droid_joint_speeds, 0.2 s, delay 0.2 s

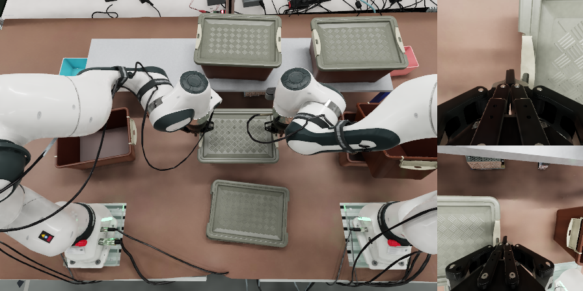R joints 27 3 23 -139 -8 137 57, 308 -177 138, 0 -10 -99, -2 -99 10, 0. L joints -28 9 -24 -133 11 137 -60, 314 137 138, 1 9 -100, -1 -100 -10, 0. Camera -43 32 1036, 32 2 -95, 0 -100 -3

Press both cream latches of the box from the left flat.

[-0.07, -0.29, -0.04, -0.24, 0.16, -0.01, -0.23, 0.99, 0.12, -0.30, 0.01, -0.27, -0.16, 0.02, 0.25, 1.00]
